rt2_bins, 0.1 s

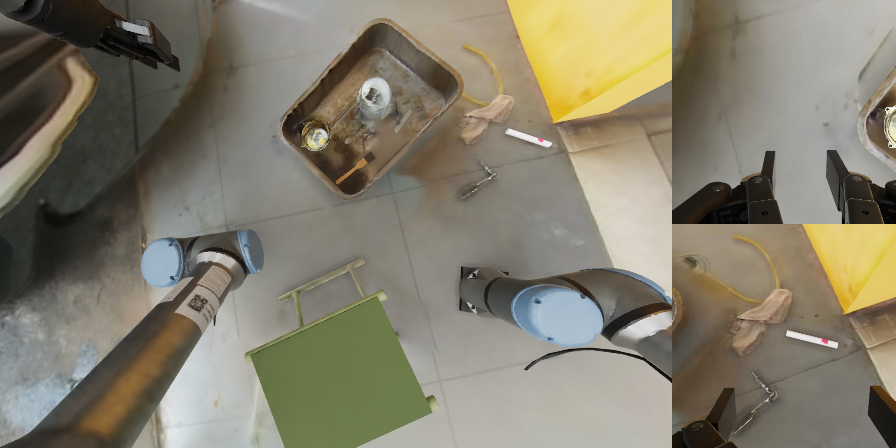R 369 -492 422, 49 0 -87, -2 -100 -1, 87. L 380 380 355, 41 6 -91, 1 -100 -6, 37. Camera 87 8 641, 11 7 -99, 12 -99 -6

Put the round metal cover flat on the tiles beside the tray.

0 128 128 128 128 128 128 1 130 110 118 132 132 127 146
